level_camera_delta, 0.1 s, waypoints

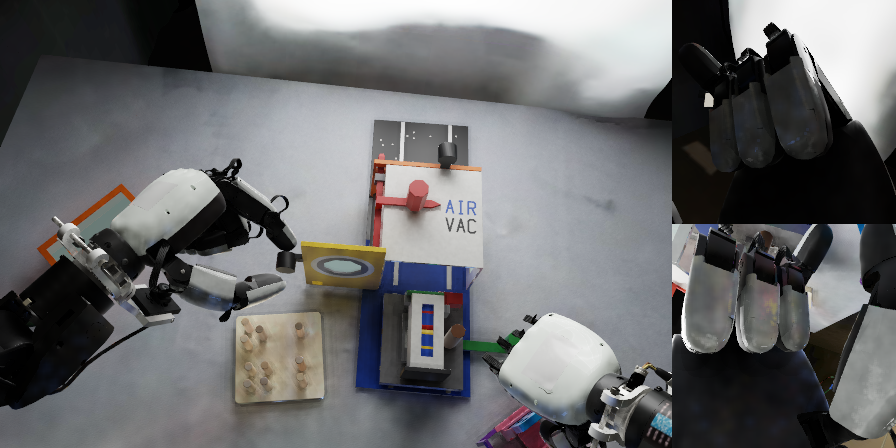R 218 658 71, -34 85 -40, 54 -17 -83, 21, tips 46 95 67, 50 47 71, 28 75 5, 41 72 -10, 52 72 -28. L -53 517 192, 97 9 -23, 24 -11 96, 24, tips 36 -96 72, 37 -45 74, 22 -73 10, 36 -72 -4, 50 -71 -18. Camera 731, 0 91 41, 100 0 0

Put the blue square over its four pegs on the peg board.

R504525496502500502497t500500500i500499500 L500500501501500500505t500500500i500500500
